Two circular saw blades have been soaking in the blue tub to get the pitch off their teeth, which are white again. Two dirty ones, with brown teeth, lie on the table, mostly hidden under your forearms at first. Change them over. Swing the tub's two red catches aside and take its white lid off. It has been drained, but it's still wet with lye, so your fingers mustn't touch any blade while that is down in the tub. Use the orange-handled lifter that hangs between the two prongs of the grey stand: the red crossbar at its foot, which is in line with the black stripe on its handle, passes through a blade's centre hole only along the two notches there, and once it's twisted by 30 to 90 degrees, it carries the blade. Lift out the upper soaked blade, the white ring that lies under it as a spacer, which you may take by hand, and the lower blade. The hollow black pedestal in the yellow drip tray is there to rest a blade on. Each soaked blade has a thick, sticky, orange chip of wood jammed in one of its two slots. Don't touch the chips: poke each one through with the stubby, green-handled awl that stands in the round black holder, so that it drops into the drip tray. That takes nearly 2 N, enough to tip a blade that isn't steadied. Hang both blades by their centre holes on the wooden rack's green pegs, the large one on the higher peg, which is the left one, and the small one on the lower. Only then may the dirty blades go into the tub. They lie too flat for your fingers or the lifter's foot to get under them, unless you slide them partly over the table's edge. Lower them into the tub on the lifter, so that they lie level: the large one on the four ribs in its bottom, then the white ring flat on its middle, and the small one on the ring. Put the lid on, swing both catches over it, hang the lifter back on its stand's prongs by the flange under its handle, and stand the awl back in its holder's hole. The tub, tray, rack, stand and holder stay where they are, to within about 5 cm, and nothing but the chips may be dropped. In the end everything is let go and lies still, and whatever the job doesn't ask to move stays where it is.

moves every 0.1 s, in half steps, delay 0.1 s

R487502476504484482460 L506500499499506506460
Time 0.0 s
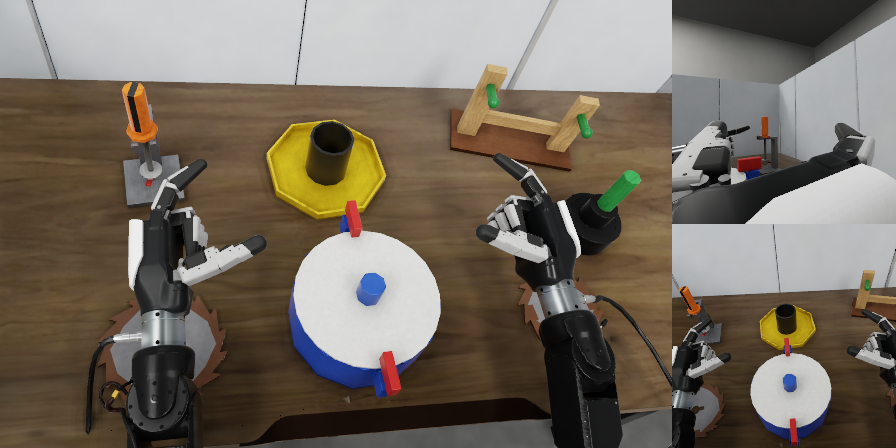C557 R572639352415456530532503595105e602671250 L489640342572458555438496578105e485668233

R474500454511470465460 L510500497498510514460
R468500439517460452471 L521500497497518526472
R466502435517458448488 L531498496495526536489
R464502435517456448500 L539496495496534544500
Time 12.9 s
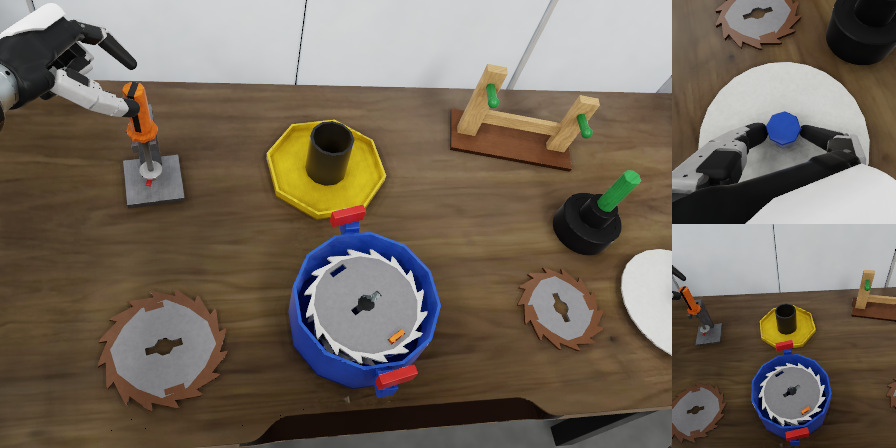C557 R657672336437577507514502599031e676586273 L459626371579558521480493598052e434611272

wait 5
R500500500502500500523 L501506504500484500500
R500500500502500500523 L503510508500470500500
R502500500500500500519 L508524503498462500500
R500500498498500500506 L506542497495458503500e466366497
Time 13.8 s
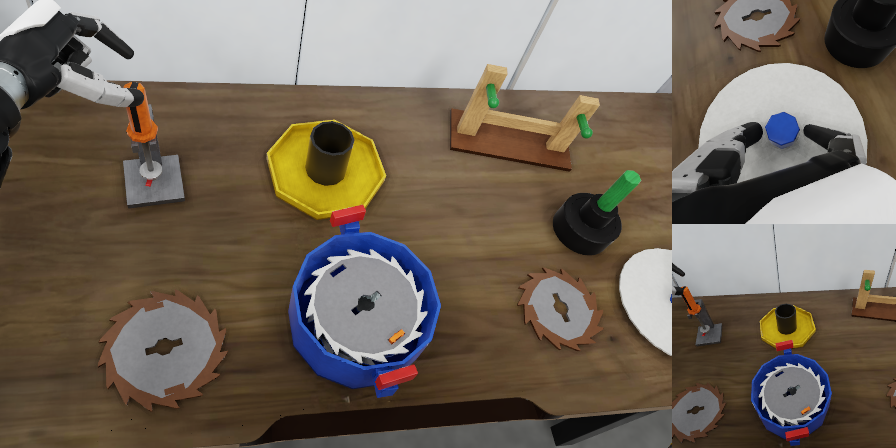C557 R657671337437577508514501599041e676586273 L460625374577554533466492594052e433609271

R500478498e510490473 L487552494492454511500
R500456498e511476461 L479554491492452511500
R499426504 L485544488492470511500
R499414506502500502500 L497522490494494511500
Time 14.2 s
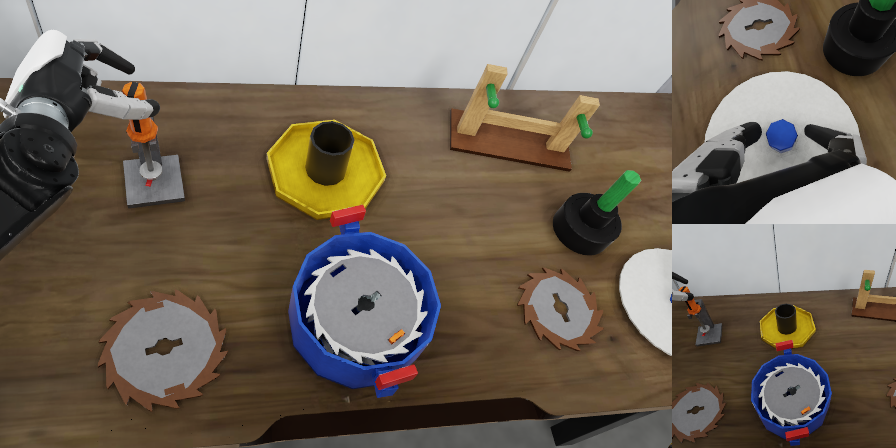C557 R656667337437577507513502599042e677584269 L459632374567555551443494582052e430594272

R474402525503492508500 Le503466508
R457396547505488511500 L496498499e505464509
R436404568504482515500 L496498499
R421416580504476519500
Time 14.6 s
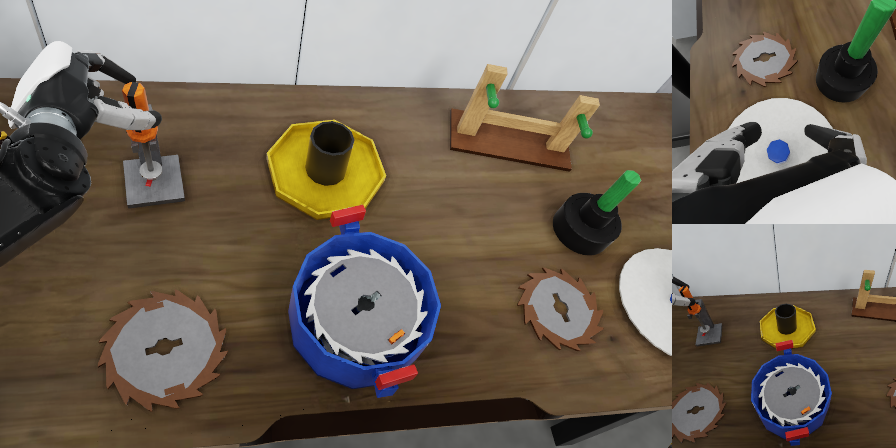C557 R652651341433574502508504600042e677577265 L460634373565557550442493581052e431589274

R411424589504474519500e487528555
R413426589504474519500e481536564 L496504497e507468511
R418438584504478519500 Le508462513
R427454577502478516500 L498496502
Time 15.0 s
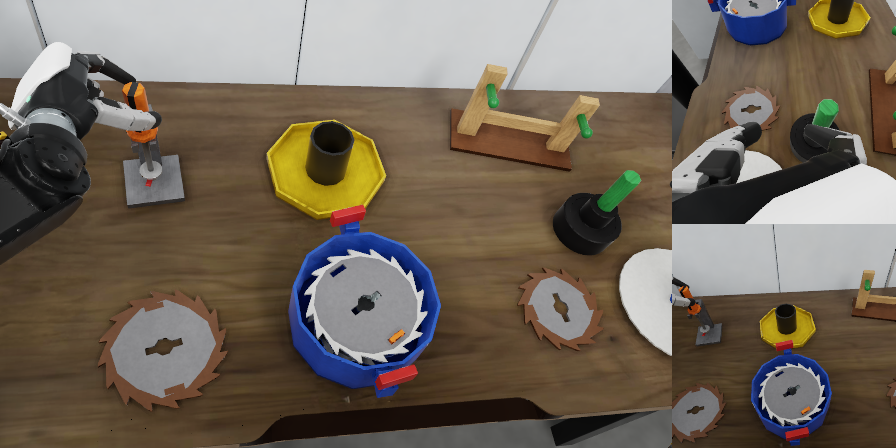C557 R636636356424565491490503599042e674580275 L460634373565558550442494582052e431587275

R441484561502482512500 L498496502
R455510548503488510500e473554553 L498498500
R474536527499494506500e482560530 Le509470511
R490556511 Le510468514
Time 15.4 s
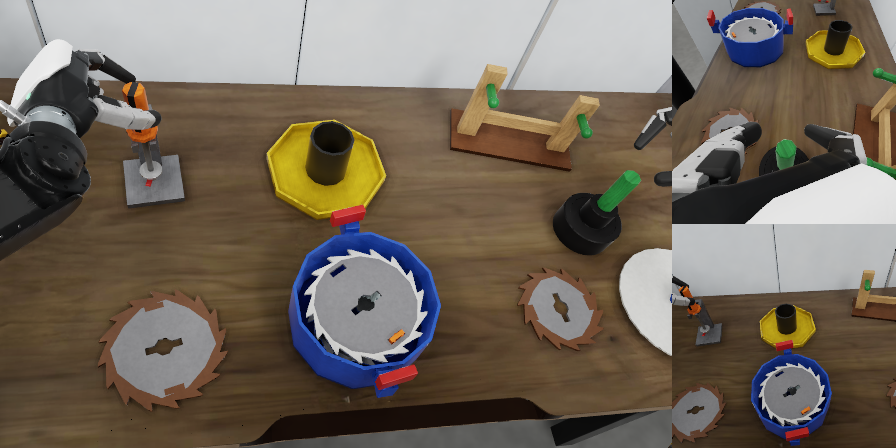C557 R625633367421559483479500598042e669587287 L460634373565558550442493582052e432584275

R498544500
R502520498
R502504500
hold
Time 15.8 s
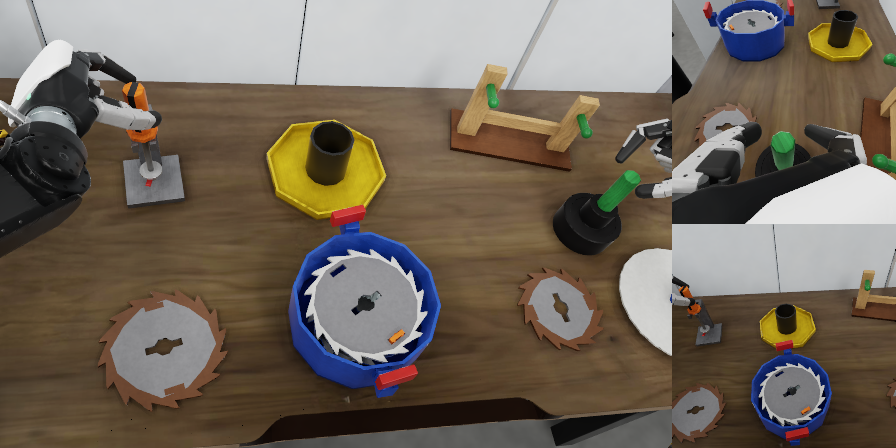C557 R624641367421558481479503598042e668593289 L460634373564558550443493582052e433581277

hold
hold
hold
hold
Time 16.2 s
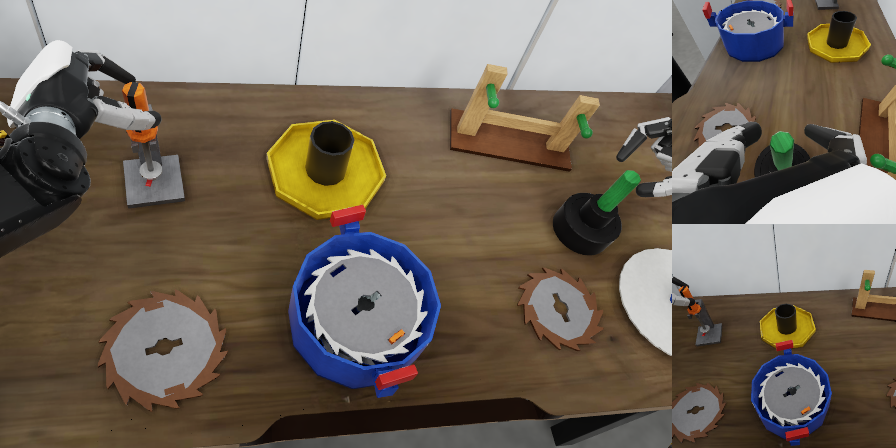C557 R624640368420558482479502598042e668593289 L460634373564558550443493582052e433581277

hold
R500514500 L500500500500498500460
R502530500500498500500 L500500502500498500460
R502540500 L502502500500500500479
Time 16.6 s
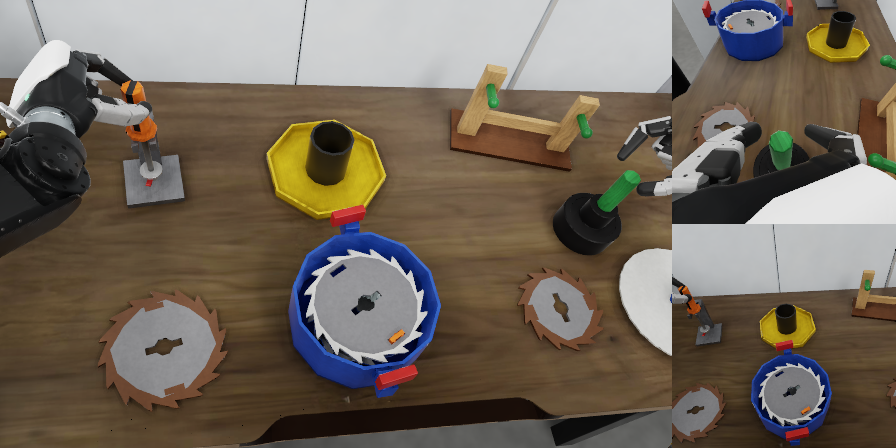C557 R624640368421558482479501598042e668594289 L459633373564558551442493581025e433581277

R500548498e494550499 L502500500500502500481
R498548498e495554495 L502500500500500500481e509482509
R498542500 L502500500500500500481e509480509
R500530498
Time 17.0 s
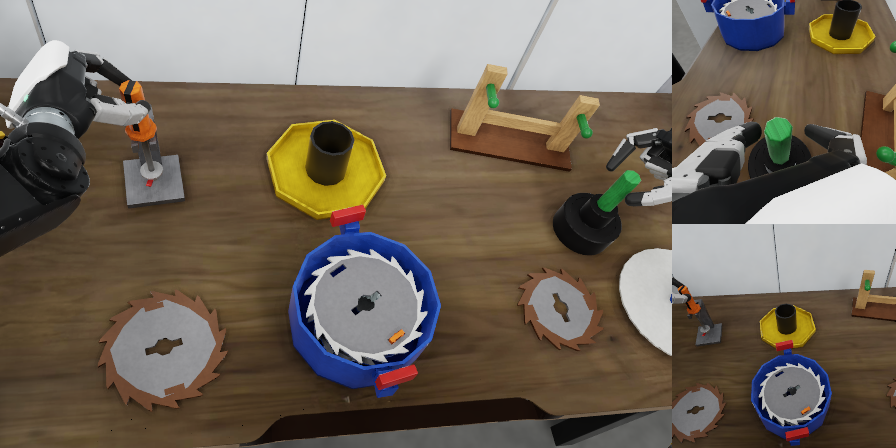C557 R625648368421558482478500598042e666601289 L459633373564557551442493581024e433580277

R501514496
hold
hold
hold
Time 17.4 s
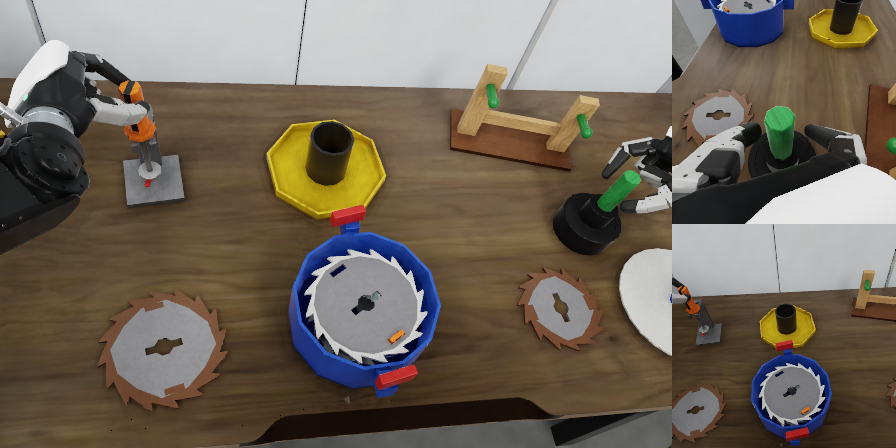C557 R625651368421558482479502598042e666604289 L459633373564558551442493581024e434579278

hold
hold
hold
R500502498500500500460 L500486500
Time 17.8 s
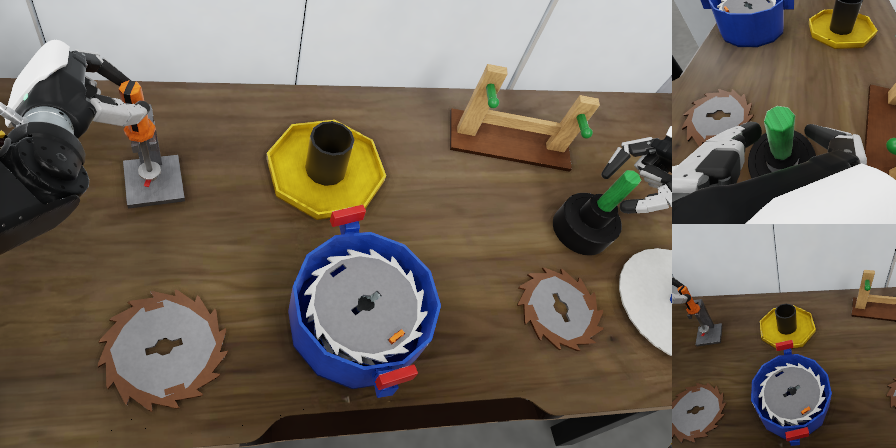C557 R625651368421558482479502598042e666604289 L459633373564558551442493581024e434578278

R501502496500500500460 L500472500
R500500498500500500481 L503468490
R500500498500500502481e501520490 L504464482
R500500498500500502481e501524490 L511474461
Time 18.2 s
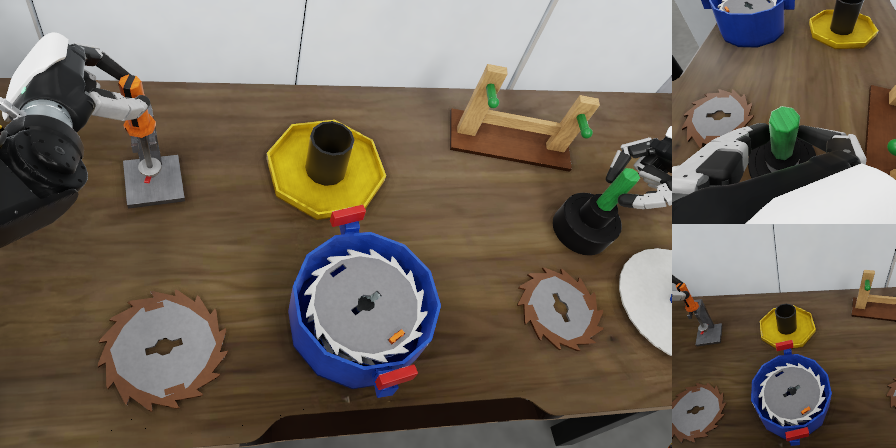C557 R625651368421558481478501598024e666604289 L460630372564558550442493581024e433575276

R502500500 L516478444e488460470
R498504498 L531480421500504500490e485456462
L543476409500508500490
L575472407500518500490
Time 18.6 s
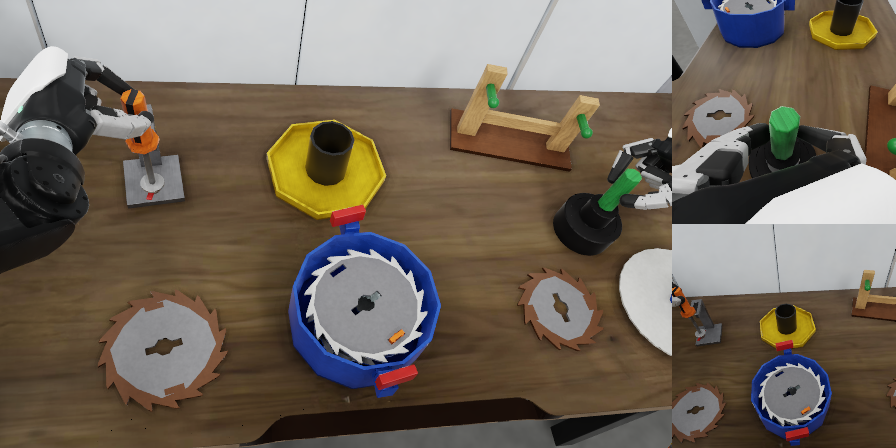C557 R625651368420558482478501598024e666606288 L463626363564558551442492581024e431570272

Re499524492 L599470412500528500490
Re497526492 L621472426500538500490
L628472437500540500490
L631472445502542500490e525472526
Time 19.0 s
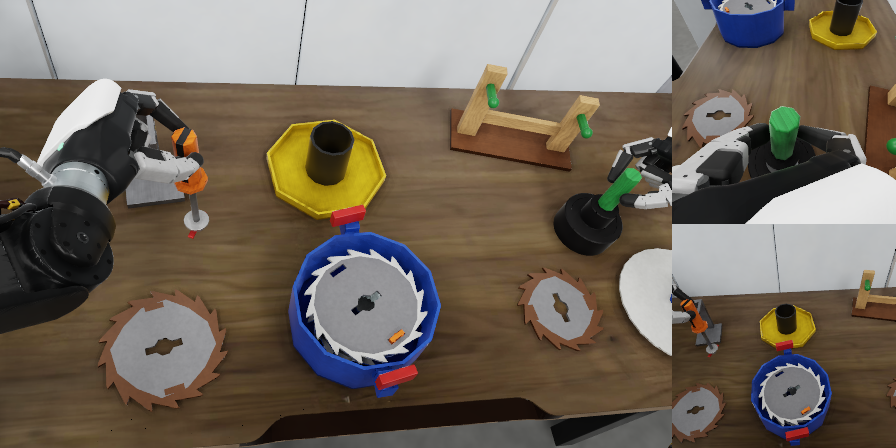C557 R625651368420557482479501598024e666609287 L482621345572558538458493591024e430564267

L637470446502544500490e533468537
L638470448502544500490
Re497520494 L639470446502544502490
Re497524494 L637476446502544502490
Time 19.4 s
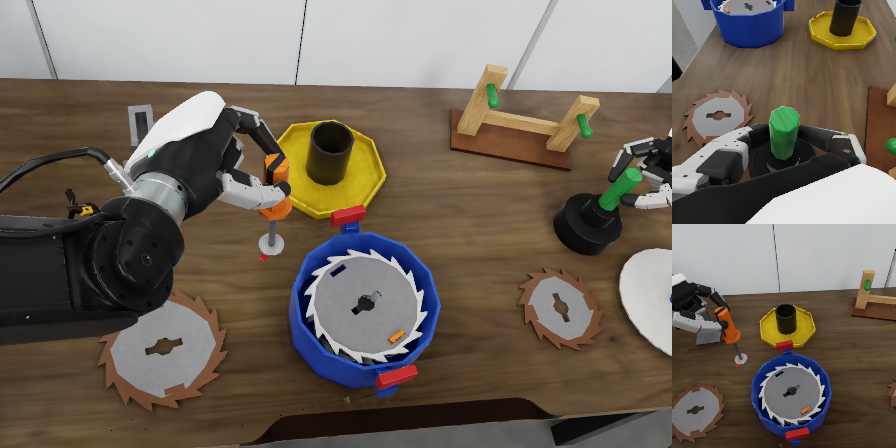C557 R625651368420558482478501598023e666609287 L507616335580558518484492598024e436559273

L637480446504544501490
L617506453502538500490
L598528459502534502490e566504567
L560550474500520502490e553516558
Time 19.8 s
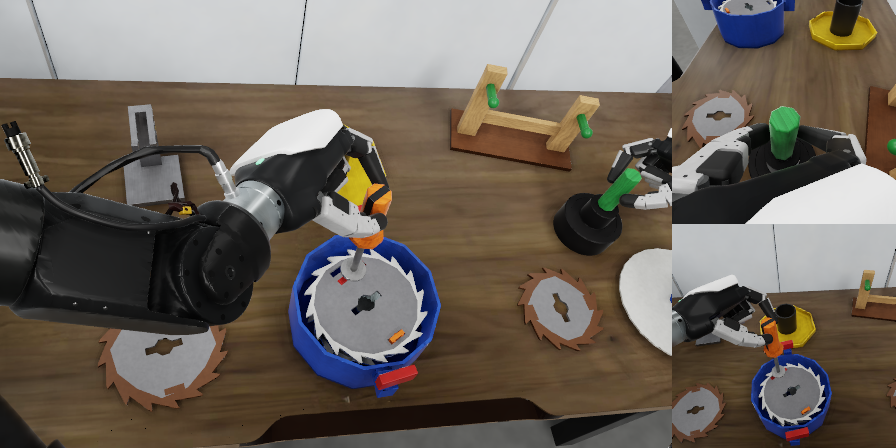C557 R625651368420557482479501598023e666612286 L528613327582557499508490599024e444558282

L532560484498510502490
Re497516495 L511544493
Re497516495 L502522498
L500506500
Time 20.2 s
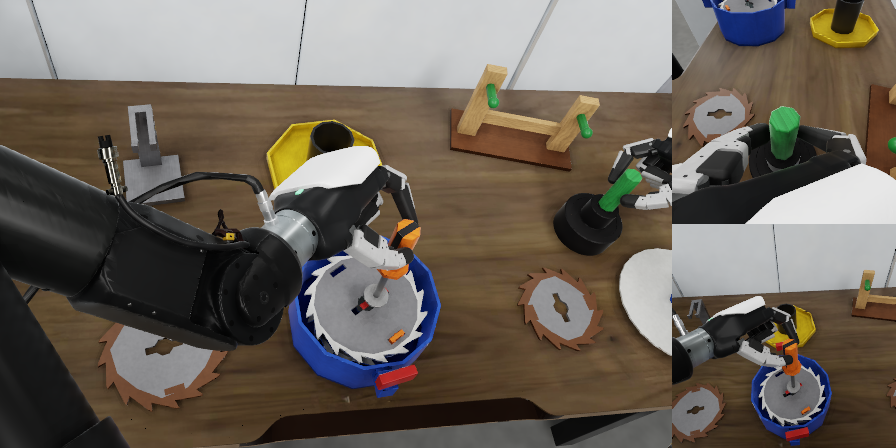C557 R625651368420558482478501598023e665613286 L537622323581558491518491598024e451562291

hold
hold
hold
L496498501
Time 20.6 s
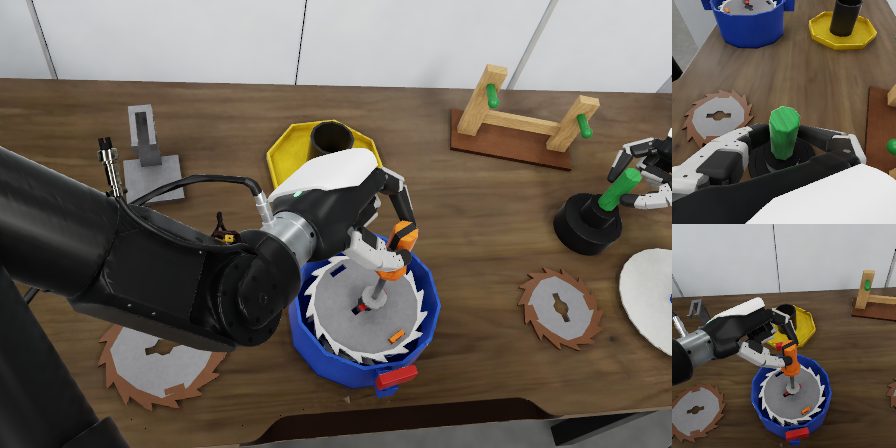C557 R625651368420557482479501598023e665614286 L537622323581558491518491598024e451562291

L494496501502496498490
L492496499
L490496499502496498490
L493500495
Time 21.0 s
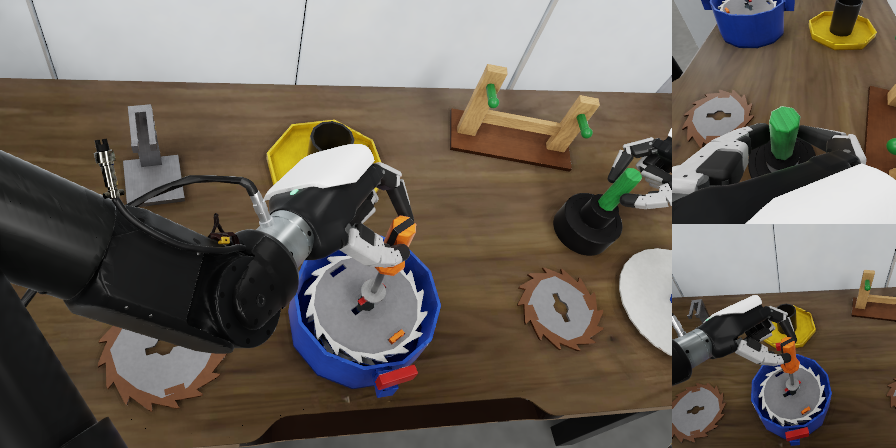C557 R625651368420557482479501598023e665614286 L536621324581558493516489598024e451562291

L496502497e506492501
L499502496e508490503
hold
L502508498
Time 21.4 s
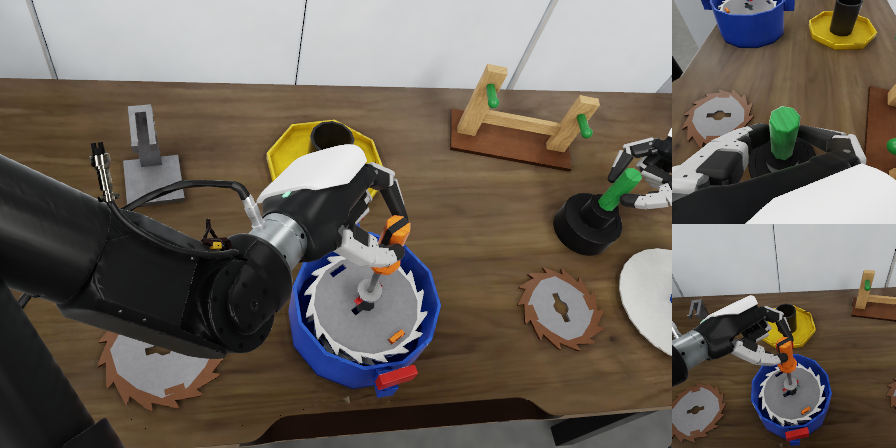C557 R625651368420557482479501598023e665614286 L535621324582557495514488598024e451562290

L502514498
L500520498
L498524498
L498524500
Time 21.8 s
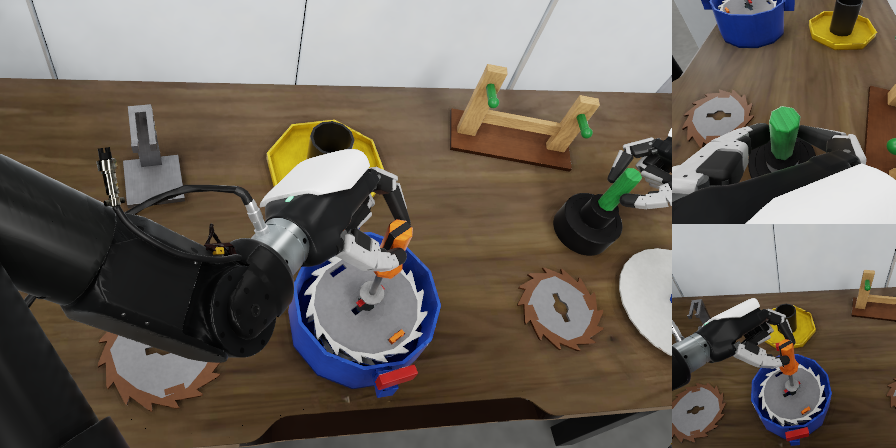C557 R625651368420557482479501598023e665614286 L536623323582557494515487598024e451564291

L498524500
L498524500
L498524500
L498518500
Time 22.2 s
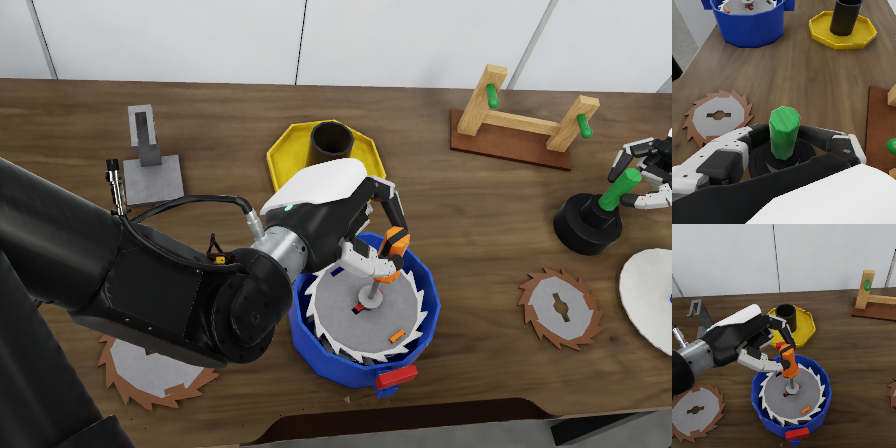C557 R625651368420557482479501598023e665614286 L536626324582557495515487598024e451567293

L498512500
L498506500
hold
L500502500500512502490
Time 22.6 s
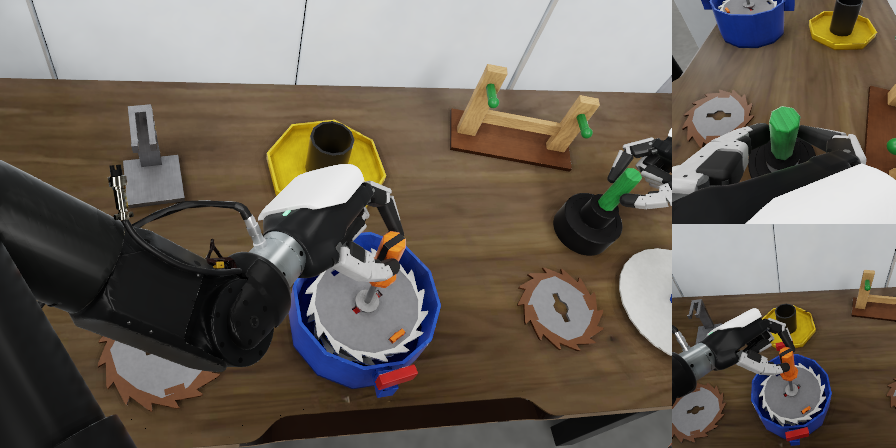C557 R625651368420557482479501598023e665614286 L535628323582557494515488598024e451568293

L500500500500526502490
L496502499498536502490
L491500507500540500490
L491500507500542500490
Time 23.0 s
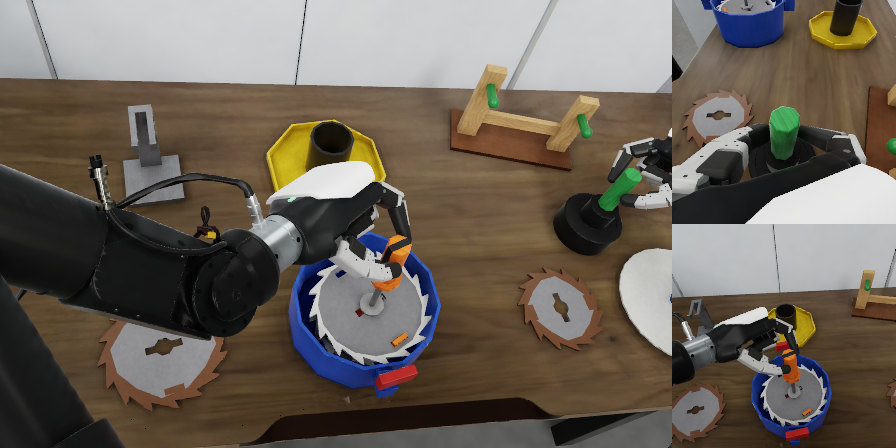C557 R625651368420557482479501598023e665614286 L537628322579557478535488593024e449567291

L491500509500542502490
L491500507500542502490e486530498
L493500507500542502490e490544503
L495498509500540498490
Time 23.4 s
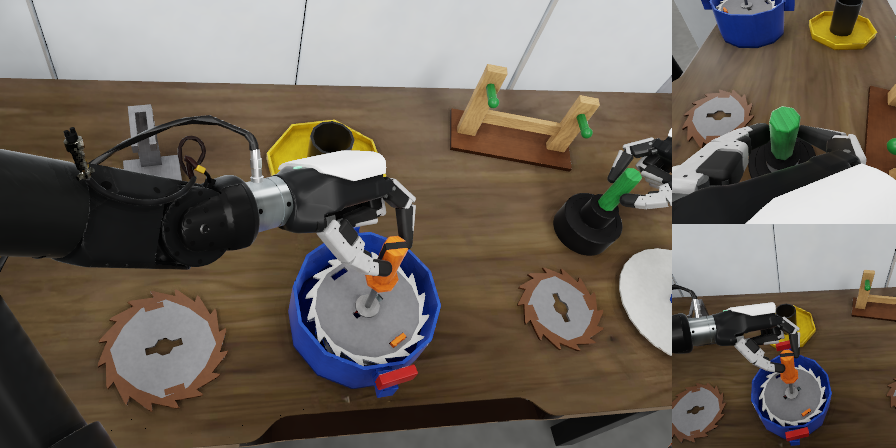C557 R625651368420557482479501598023e665614286 L536628322567558454562490577024e448569291

L496500512502542498490
L499502506500540500490
L501498508499532496490
L501498508499516494490
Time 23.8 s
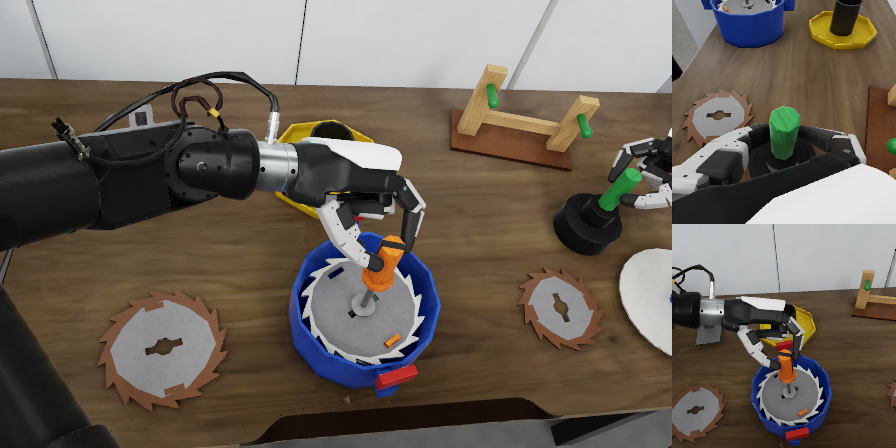C557 R625651368420557482479501598023e665614286 L535629322549559436583491556024e447582292

L503498506499502494490
hold
hold
hold
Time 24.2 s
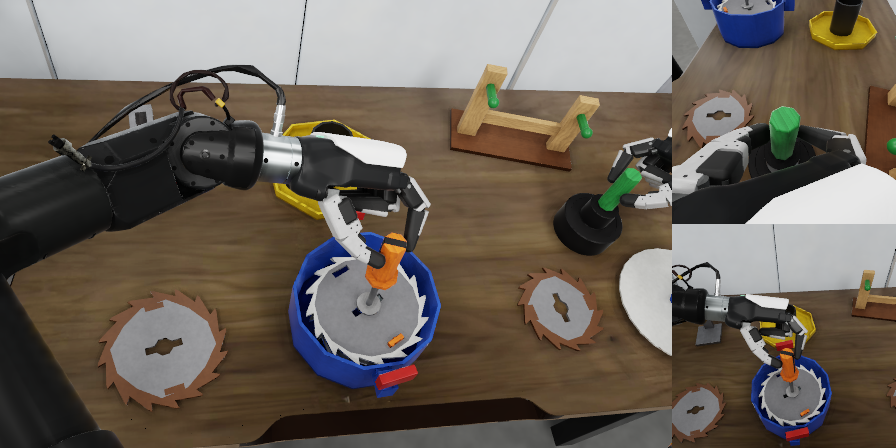C557 R625651368420557482479501598023e665614286 L535629322548558434585489552024e447592292

hold
L498490500
L498482500
R500486500 L500470502
R500474500 L502460500e493510493
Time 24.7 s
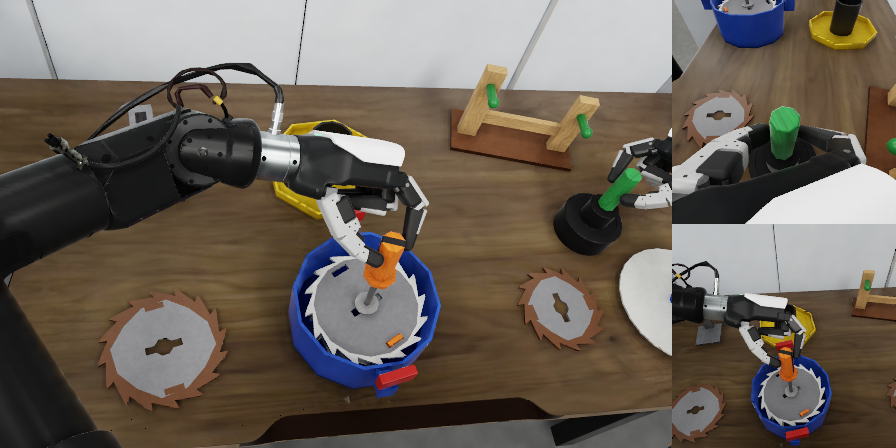C557 R625651368420557482479501598023e665614286 L535628322548557434585489552024e447591292

R500454500 L502442500e491510493
R502438502e511484493 L502428500
R483434508504504501490e509488493 L498420514501494496490
R462438513506506501490 L496414532502488500490
